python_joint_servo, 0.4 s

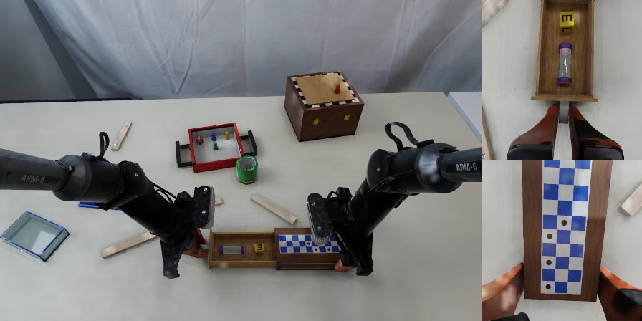R joints 12 92 -34 18 38 -92, 214 -212 28, 0 18 -98, 100 -1 0, 70. L joints -26 105 -46 -49 32 99, 223 50 24, -1 -43 -90, -100 3 0, 10. Camera -75 -37 592, 68 0 -73, -3 -100 -3
right.servo_j([0.213, 1.610, -0.600, 0.315, 0.660, -1.613])
right.gripper.move(0.070)
left.servo_j([-0.451, 1.836, -0.796, -0.858, 0.551, 1.735])
left.gripper.move(0.010)

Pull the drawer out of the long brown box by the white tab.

right.servo_j([0.213, 1.610, -0.600, 0.316, 0.659, -1.610])
right.gripper.move(0.029)
left.servo_j([-0.434, 1.833, -0.790, -0.859, 0.557, 1.752])
left.gripper.move(0.000)
